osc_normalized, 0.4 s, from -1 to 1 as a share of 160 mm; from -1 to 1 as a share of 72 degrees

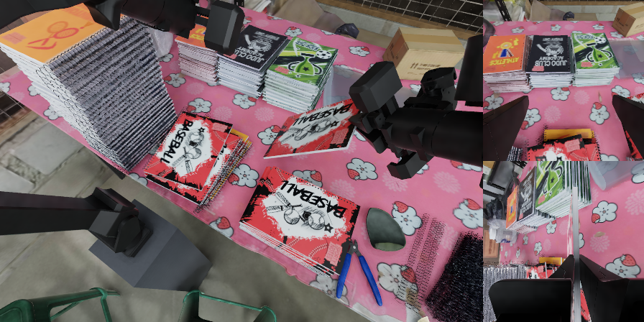R 366 8 215, 45 63 -63, 1 -71 -71, 3. L 354 305 298, 78 -1 -62, 0 -100 1, 86. Camera 34 41 516, 44 28 -85, 52 -85 -1

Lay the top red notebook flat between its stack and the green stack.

[0.264, 0.074, -0.395, -0.010, 0.001, -0.003, 0.97, 0.000, 0.000, 0.000, 0.000, 0.000, 0.000, -1.00]
